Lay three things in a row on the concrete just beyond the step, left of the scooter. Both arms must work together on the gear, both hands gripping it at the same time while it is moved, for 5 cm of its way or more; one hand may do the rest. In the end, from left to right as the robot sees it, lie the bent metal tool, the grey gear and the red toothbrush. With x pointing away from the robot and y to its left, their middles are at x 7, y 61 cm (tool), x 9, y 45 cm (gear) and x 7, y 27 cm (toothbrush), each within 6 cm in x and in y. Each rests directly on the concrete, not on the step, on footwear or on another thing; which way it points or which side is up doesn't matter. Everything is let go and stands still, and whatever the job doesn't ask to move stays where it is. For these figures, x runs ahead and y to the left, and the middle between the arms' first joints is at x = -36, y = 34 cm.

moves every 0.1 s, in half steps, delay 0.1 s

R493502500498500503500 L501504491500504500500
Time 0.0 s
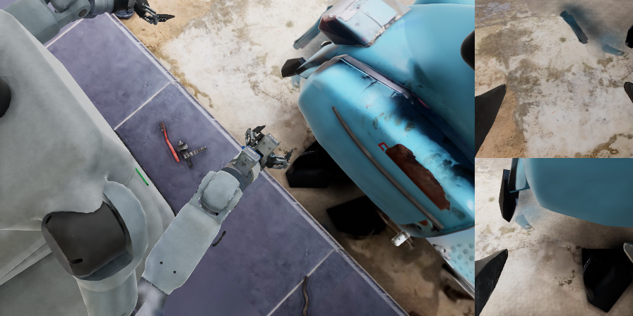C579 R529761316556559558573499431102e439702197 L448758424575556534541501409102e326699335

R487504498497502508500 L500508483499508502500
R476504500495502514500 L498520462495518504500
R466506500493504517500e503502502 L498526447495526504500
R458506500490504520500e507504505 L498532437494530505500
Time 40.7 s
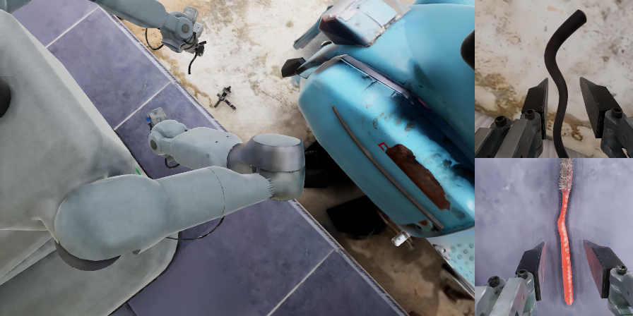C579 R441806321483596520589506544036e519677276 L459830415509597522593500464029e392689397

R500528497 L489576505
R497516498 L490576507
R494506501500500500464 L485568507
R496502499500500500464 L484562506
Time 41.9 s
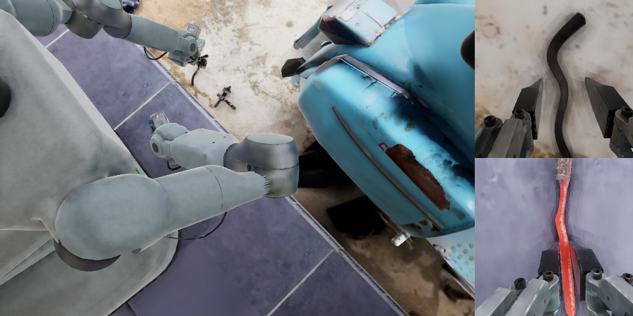C579 R441810321484597520589506545011e517678277 L459852416508597522594500465043e406702378

R499448502 L495494497
R503432502 L495484497
R500440503 L500456500
R499456502 L510432497
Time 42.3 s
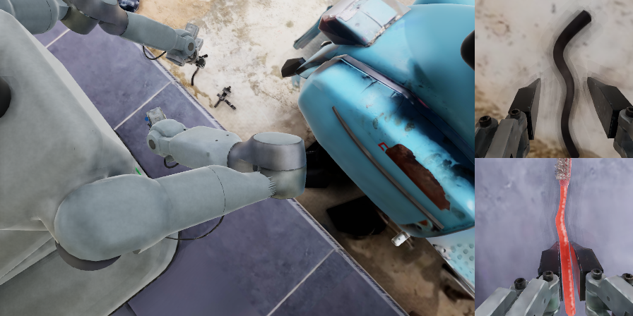C579 R441800321484597520589506545011e520674277 L456849416507597523594502465043e402700382

R500476500 L515448493e453480538
R502490501e503482520 L520448485e456486527
R502496501e501482523 L509438484
R504498501 L505428496
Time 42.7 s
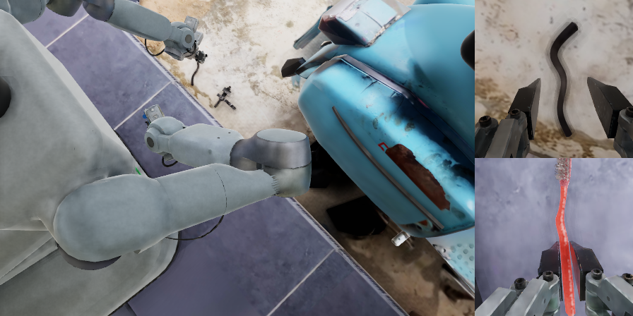C579 R441797321483597520589506544011e521672278 L456837416507597522594502465043e393695391

L515432493
L514442490
L509454494
L508462496
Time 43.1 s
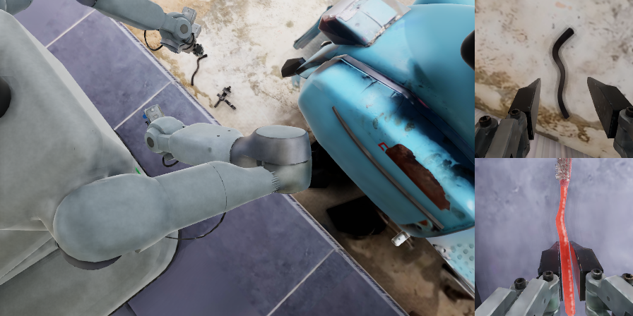C579 R441797321484597520589506545011e521670279 L457826415507597522593501464043e387690397

Re499492512 L508468499
Re498492513 L507476500
L504480501e487500501
L503482500e487500501
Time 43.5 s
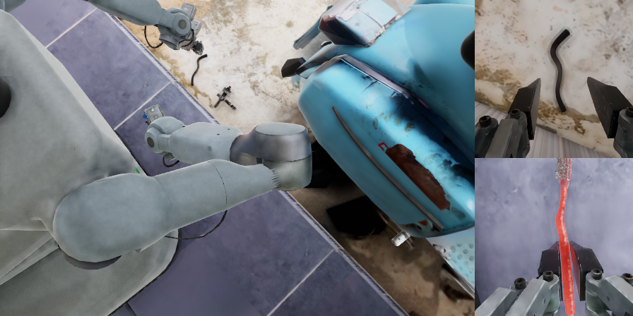C579 R441797321484597520589506545011e521670280 L458821416508597522593501464043e384688399

L502484497
L500486497
L501484498
L504486501
